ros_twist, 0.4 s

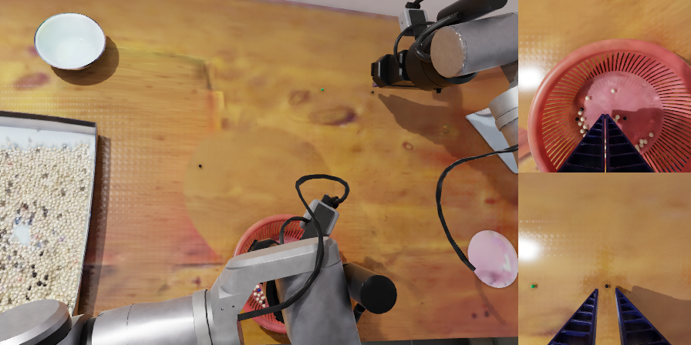R 560 -213 40, 40 1 -91, 1 -100 0, 23. L 216 23 29, 26 -16 -95, -54 -84 -1, 4. Camera 150 198 699, 31 -21 -93, -6 -98 20

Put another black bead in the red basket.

right_twist: {linear: {x: 0.000, y: 0.000, z: 0.000}, angular: {x: 0.00, y: 0.00, z: 0.00}}
right_gripper: {position: 0.024}
left_twist: {linear: {x: 0.011, y: 0.006, z: 0.060}, angular: {x: -0.02, y: -0.01, z: 0.00}}
left_gripper: {position: 0.024}
